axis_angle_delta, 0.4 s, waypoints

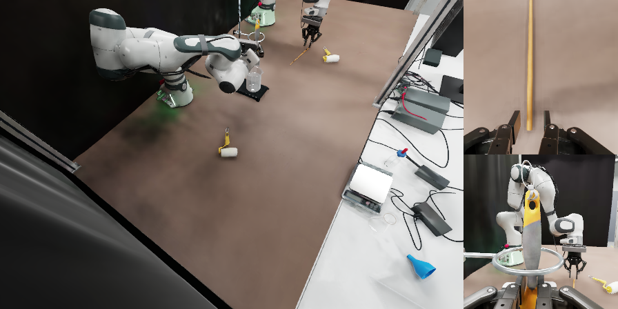R 343 -243 294, -18 98 -1, 98 18 0, 17. L 437 316 35, -3 -25 -97, -99 11 1, 32. Camera 844 -1138 868, -35 42 -84, 83 56 -6

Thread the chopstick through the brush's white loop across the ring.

right position: 0.0 0.0 0.0; gripper: 0.0
left position: 0.6 0.0 -2.1; rotation: 0.94 -0.18 -0.29 0.8; gripper: 3.3
